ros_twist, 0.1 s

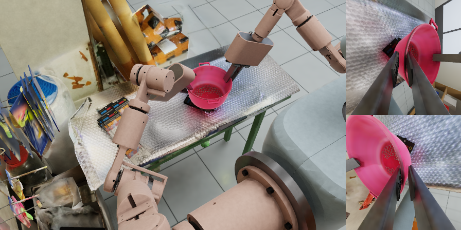R 497 -172 108, 9 41 -91, -18 -89 -42, 11. L 532 -14 111, 21 -64 -74, -16 -77 61, 13. Camera -88 414 959, 51 -31 -80, -51 -86 0

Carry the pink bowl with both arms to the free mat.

right_twist: {linear: {x: 0.005, y: -0.056, z: 0.004}, angular: {x: 0.00, y: 0.00, z: 0.00}}
right_gripper: {position: 0.005}
left_twist: {linear: {x: 0.001, y: -0.061, z: 0.004}, angular: {x: 0.00, y: 0.00, z: 0.00}}
left_gripper: {position: 0.008}
